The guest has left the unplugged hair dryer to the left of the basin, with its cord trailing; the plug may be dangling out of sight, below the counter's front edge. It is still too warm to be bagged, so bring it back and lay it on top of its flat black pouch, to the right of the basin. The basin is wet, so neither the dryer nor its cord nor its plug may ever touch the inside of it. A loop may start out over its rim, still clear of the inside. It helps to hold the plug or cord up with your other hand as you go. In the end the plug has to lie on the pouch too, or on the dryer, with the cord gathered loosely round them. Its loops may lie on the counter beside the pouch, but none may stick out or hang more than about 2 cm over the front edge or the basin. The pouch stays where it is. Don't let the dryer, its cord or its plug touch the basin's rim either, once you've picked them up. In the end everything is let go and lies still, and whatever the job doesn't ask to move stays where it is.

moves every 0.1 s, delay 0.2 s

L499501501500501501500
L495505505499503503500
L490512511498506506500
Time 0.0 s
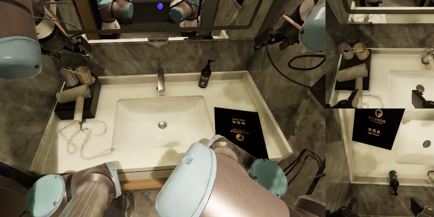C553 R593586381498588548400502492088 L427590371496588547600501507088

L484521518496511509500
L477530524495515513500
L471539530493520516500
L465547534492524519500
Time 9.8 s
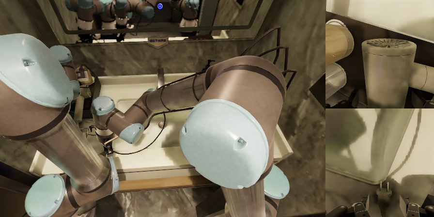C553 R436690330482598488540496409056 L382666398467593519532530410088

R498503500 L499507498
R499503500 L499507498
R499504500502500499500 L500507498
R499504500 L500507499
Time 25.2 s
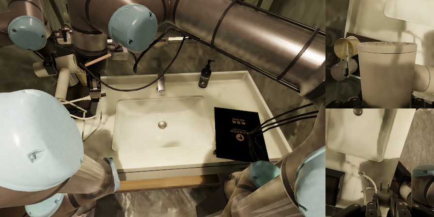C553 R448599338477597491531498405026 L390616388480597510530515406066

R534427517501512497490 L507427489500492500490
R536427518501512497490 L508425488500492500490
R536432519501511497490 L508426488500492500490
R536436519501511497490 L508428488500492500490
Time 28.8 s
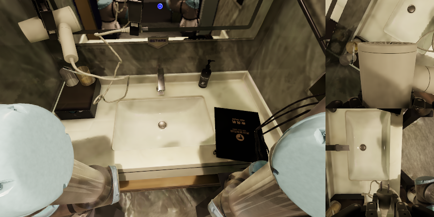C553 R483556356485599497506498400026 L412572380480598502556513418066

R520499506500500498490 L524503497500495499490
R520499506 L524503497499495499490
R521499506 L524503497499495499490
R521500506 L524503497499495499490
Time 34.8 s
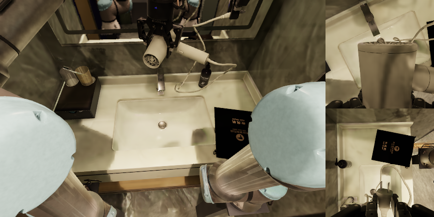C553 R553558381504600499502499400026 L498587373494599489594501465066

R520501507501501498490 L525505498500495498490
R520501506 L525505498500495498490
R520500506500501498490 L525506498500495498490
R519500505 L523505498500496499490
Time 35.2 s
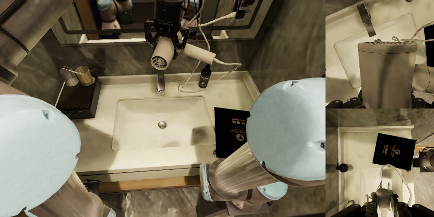C553 R558558383506600499502499400026 L504589372496599489595501469066

R519500506500500498490 L523505498500496499490
R519501506 L523505498500496499490
R520501507501500497490 L524506498500495499490
R520501507 L524506498500495498490
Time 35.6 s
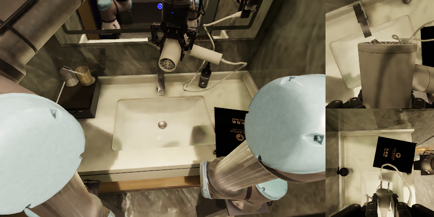C553 R562558384507600499502499400026 L509590372497599489596500473066

R520501507 L525506498500495498490
R520501506500500498490 L525506498500495498490
R520501506 L525506498500495498490
R519501506500501498490 L524506498500495499490
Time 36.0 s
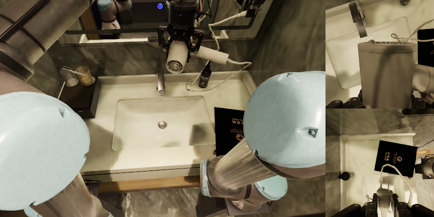C553 R567558386509600500502500400026 L515591371499599489597499477066

R519502506 L523506498500495499490
R519502506500501498490 L523506498500496499490
R520502506 L524506498500496499490
R520502507500500498490 L524506498500496499490
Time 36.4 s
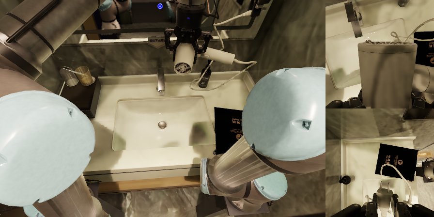C553 R572559388511599500501500400026 L521593371500599489598498481066

R520501507 L525506497500495498490
R520501507500500497490 L525506497500495498490
R520501507 L525507497499495498490
R519501506 L523506498499495499490
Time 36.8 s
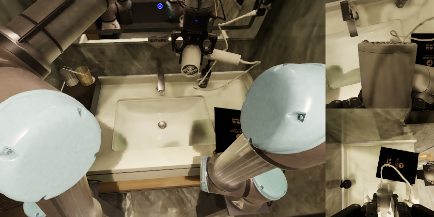C553 R576559389512599500501500400026 L526594371501599489599497484066

R519502506501500498490 L523506498499495499490
R519502506 L523506498500495499490
R519502506501501498490 L524507498500495499490
R520502506 L524507498500495498490
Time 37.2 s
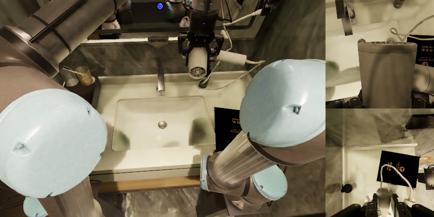C553 R581559391514599500501500400026 L532596370503599488599496488066

R520501506500501498490 L525507498500495498490
R520502506 L525507498500495498490
R520502507500500498490 L525507498500495499490
R519501506 L523506498500496499490
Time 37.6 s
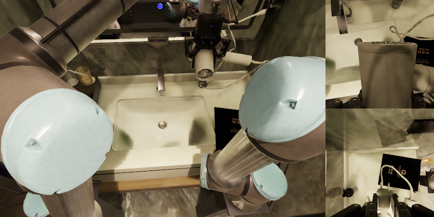C553 R585560393515599501500501400026 L537598370504599488600495492066

R519501506500500498490 L523507498500496499490
R519502506 L523507498500496499490
R519502506500500498490 L524507498500495498490
R520502506500500497490 L524507498500495498490
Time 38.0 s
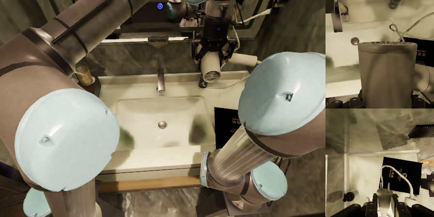C553 R590560394517599501500501400026 L543599369506599489600494496066

R520502507 L525507498500495498490
R520502507 L525507498500495499490
R520502507500501498490 L525507498500495499490
R519502506 L523507498500495499490
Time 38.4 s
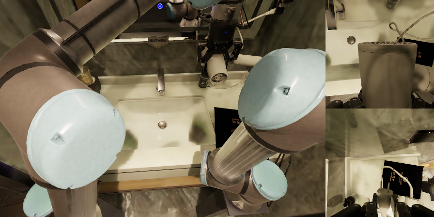C553 R594561396519598501500501400026 L549601369507599489600493500066

R519502506501501498490 L523507498500495499490
R519502506 L523507498500495498490
R519502506501500498490 L524507498500496498490
R519502506 L524507498500496498490
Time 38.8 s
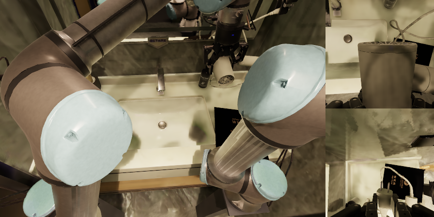C553 R599561398520598501499501400026 L554603368508599489600492504066

R520502506500500498490 L524508498500496499490
R520502506 L524508498500495499490
R520502506500501498490 L524508498500495499490
R519502506 L523507498499495499490
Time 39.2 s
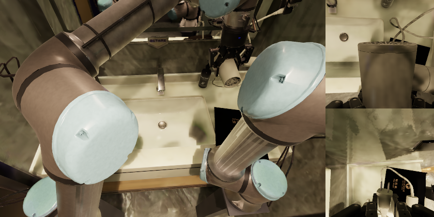C553 R603561399522598501499502400026 L560605368510599490599491508066

R519502506500501498490 L523507498499495498490
R518502506 L522507498499496498490
R517501506500500498490 L521507499500496498490
R516501505 L520506499500496499490
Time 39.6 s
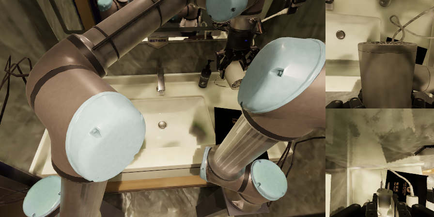C553 R608562401523597501499501400026 L565607368511599490599490512066

R515501505500500498490 L519506499500496499490
R513500504 L517505499500497499490
R512500504 L515505499500497499490
R511500504501500498490 L514504499
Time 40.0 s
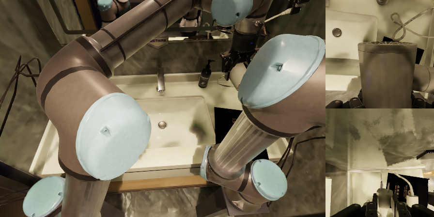C553 R612563402524597501499501400026 L570608367513599490598489515066

R510500503 L512504499500498499490
R508500503 L510503499
R507501502 L509503499500498499490
R507501502 L508502499
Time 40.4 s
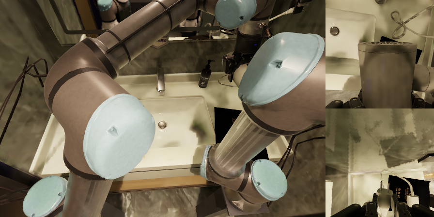C553 R614563403526597501499502400026 L573609367513599490598488517066

R506501502 L508502499
R506501502 L508502500
R506501502 L507502500500498500490
R505500501 L507502500
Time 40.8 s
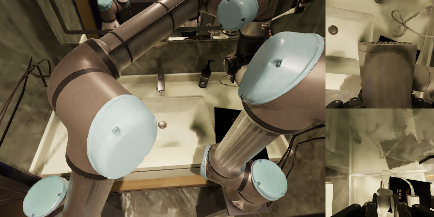C553 R616563404526596502499502400026 L575610367514599490598488519066

R505500501 L506502500
R504500501500500499490 L505502500
R504500501 L505502500
R504500501 L504501500
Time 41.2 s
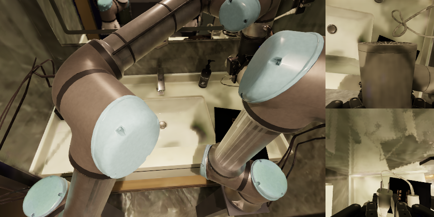C553 R617563404526596502499502400026 L577610367514599490597488520066

R504500501 L504501500500499499490
R504500501 L504501500
R504500501 L504501500
R504500501 L504502499
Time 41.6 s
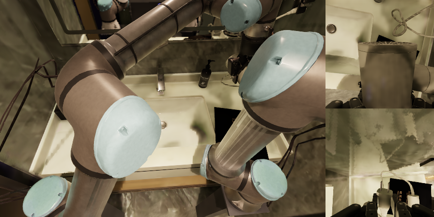C553 R618563404527596502499502400026 L578611367514599491597488520066

R504500501 L504503499
R504500501 L504503499
R504500501 L504503499500499500490
R503499501 L504502500
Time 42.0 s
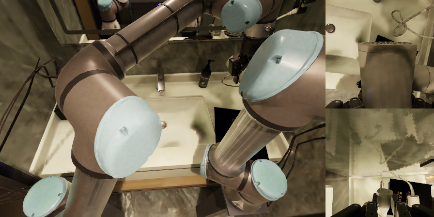C553 R619563404527596502499502400026 L579611367515598491597487521066

R502499501 L503500500
L502500500
hold
hold
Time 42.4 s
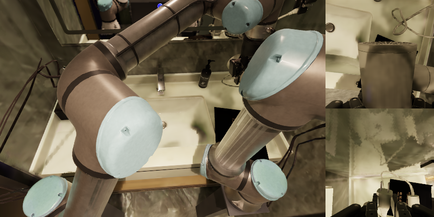C553 R619564405527596502499502400026 L580611367515598491597487522066

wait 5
R500501498501503499490 L498505499
R501501497502505499490 L495511498499500501490
R502502496504507499490 L493516496
R503501494504508498490 L491519495499501502490
R503502494505508498490 L490520494
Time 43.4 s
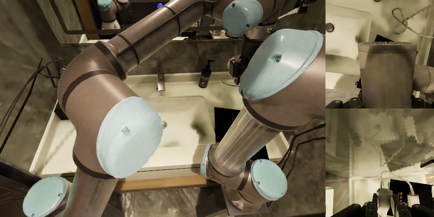C553 R620563405527596502497503400026 L580613367515598491597487522066

R503503494505509498490 L491522494
R503503494505509498490 L491522493500502502490
R503504494505509499490 L492523493
R503504494505509499490 L492523493
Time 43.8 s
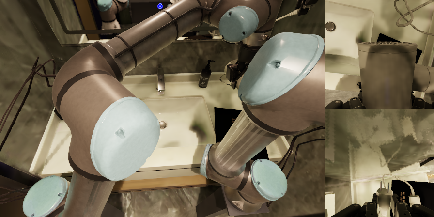C553 R620564403529596504490507401026 L578617365514599490597489521066

R503504494505508499490 L493521493500502502490
R503505495505508499490 L494521493
R502505495505509499490 L495521492
R502506496505509499490 L495522492499501502490
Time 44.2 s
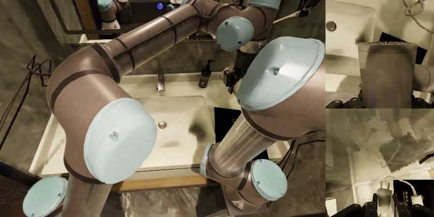C553 R621565402530595505483511402026 L576623364512599490597490520066

R502506496505509498490 L495522491
R502506496505509498490 L495523491499501502490
R503506496505508498490 L496522492
R502507496505508499490 L497522492500502502490
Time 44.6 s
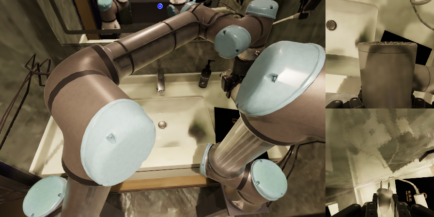C553 R621566401531595507476515404026 L576628362511599489598491519066

R502507496505508499490 L497522492
R502508497505509499490 L497523491
R502508497505509499490 L498523491500502502490
R502508497505509498490 L498523491
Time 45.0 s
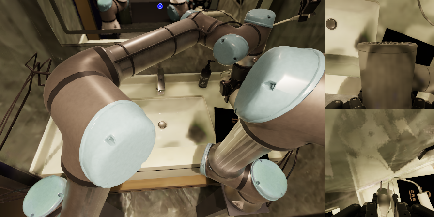C553 R622568400532594509470519407026 L575633361509599489598493518066

R503508497505509498490 L498523491
R502509498504508498490 L498524491499501502490
R502509498504507498490 L499525490
R501510499504506498490 L499525490499501502490
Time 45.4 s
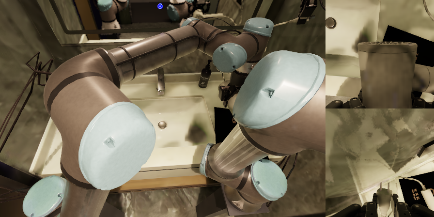C553 R623570400534593510463523410026 L575638359508599489598494517066

R501510499504506498490 L500526490
R501510500504505498490 L500526490499502502490
R501510500503505498490 L500526490
R500508500503504499490 L500522491
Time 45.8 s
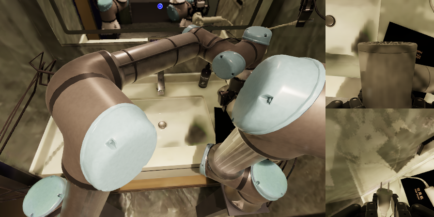C553 R623572399536593511459527413026 L575644357507599489599495516066

R500510500502504499490 L501521491
R500511500502503499490 L503521490500502501490
R500513500502503498490 L504522489
R500515500502503498490 L505523488
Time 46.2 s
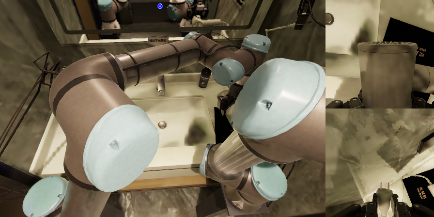C553 R623574399537592512456529415026 L575649355506599488599496515066

R501515500502503498490 L505523488500502502490
R501516500502503498490 L505523488
R501516500502502498490 L505523488
R500513500502502498490 L504519490
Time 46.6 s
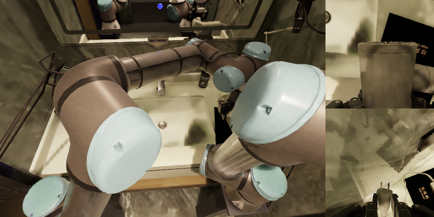C553 R624577400539591513454531417026 L577654352505599488599496513066

R500514500 L505520490
R500514500502502498490 L506520490499501501490
R500516500502502498490 L506521489
R500517500502502498490 L507522489499502501490
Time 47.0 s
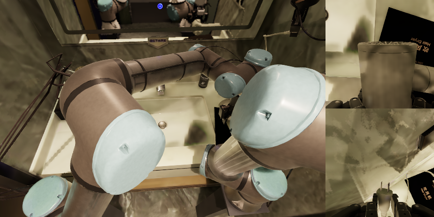C553 R624581400540591513453533418026 L578658350504599488599497512066

R500517500502502498490 L507522488
R500518500502502498490 L508523488
R500518500502503498490 L508523488500502501490
R500517500502502499490 L507521489
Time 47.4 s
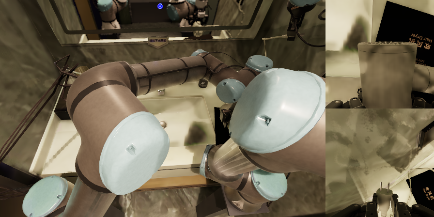C553 R624585400542590514452535419026 L580663348504599488599498511066

R500517500502502499490 L507522490
R500517501502502499490 L506522491500501502490
R500517501502503498490 L506523491
R500517501502503498490 L506524492499502502490
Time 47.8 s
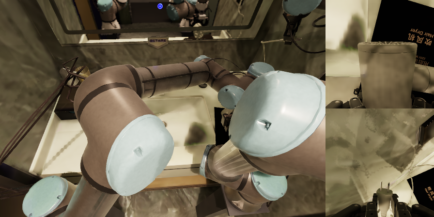C553 R624589400543589515451537421026 L583668346503599488599498510066

R500517500502503498490 L507524492
R500517500502503498490 L507523493
R500517500501502498490 L508522493
R500515500 L507519494
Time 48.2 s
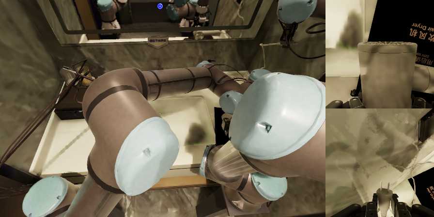C553 R625593400544588515449538423026 L584673344502599488600500509066

R500513500501502498490 L506518495500501500490
R500511500 L505517496
R500510500 L504516497
R500509500501501499490 L503516498
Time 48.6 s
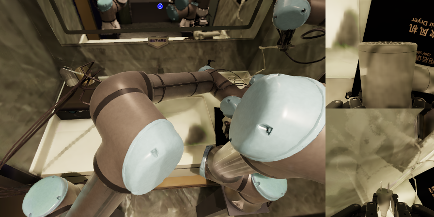C553 R625597400546588515449540424026 L586678342501599487600500508066

R500509500 L502515498
R500508500501501499490 L501514498
R500507500 L500514498
R499506500 L500513498
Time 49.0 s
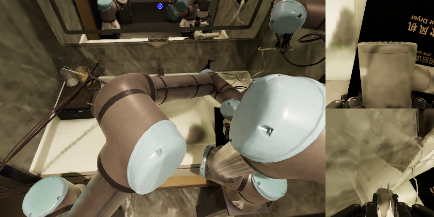C553 R625599400547587515448541425026 L587681342502599488600499508066

R499506500501501499490 L500512498
R499505500 L500511498
R499505500 L500510498
R500504500 L499508498
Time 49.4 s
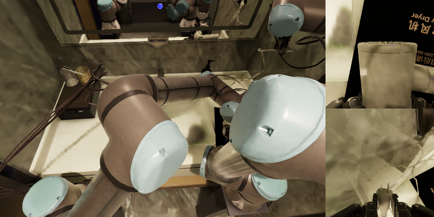C553 R625600400547587515448542425026 L588684342502599488600499507066

R500503500 L499507498
R500503500 L499507498
R500503500 L499507498
R499503500501501499490 L499507498
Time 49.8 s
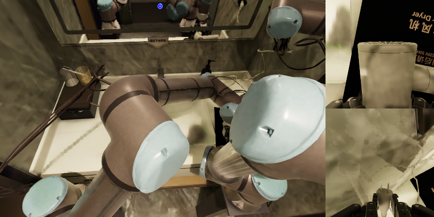C553 R625601400548587515448542426026 L588685342502599488600499508066

R499503500 L499507498
R499503499 L499506498
R499502499 L499506498
R500502499 L498506498
